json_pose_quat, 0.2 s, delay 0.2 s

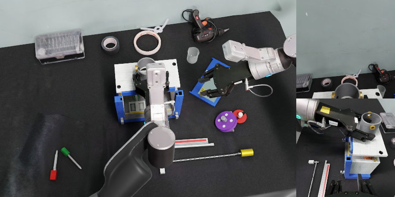R 507 -152 209, 3 84 -54, 100 -3 0, 30. L 568 -5 216, 96 -4 -28, -4 -100 0, 54. Camera 88 58 1110, 41 -6 -91, -14 -99 0
{"right": {"position": [0.507, -0.152, 0.209], "rotation": [0.333, -0.631, -0.610, -0.344], "gripper": 0.030}, "left": {"position": [0.568, -0.005, 0.216], "rotation": [0.011, 0.799, -0.017, 0.601], "gripper": 0.054}}

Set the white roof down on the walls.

{"right": {"rotation": [0.332, -0.632, -0.610, -0.344]}, "left": {"position": [0.567, -0.005, 0.207], "rotation": [0.011, 0.798, -0.015, 0.602], "gripper": 0.043}}
